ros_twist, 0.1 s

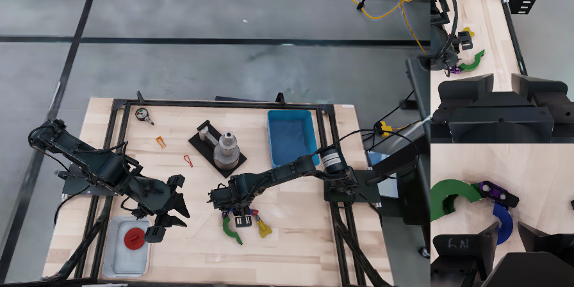R -83 -68 25, 0 0 -100, 99 12 0, 33. L -185 104 292, -32 -63 -71, -95 22 23, 22. Camera -297 23 1031, 42 1 -91, 3 -100 1

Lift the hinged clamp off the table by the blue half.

right_twist: {linear: {x: -0.004, y: 0.000, z: -0.021}, angular: {x: 0.00, y: 0.00, z: 0.00}}
right_gripper: {position: 0.033}
left_twist: {linear: {x: 0.000, y: 0.000, z: 0.000}, angular: {x: 0.00, y: 0.00, z: 0.00}}
left_gripper: {position: 0.022}
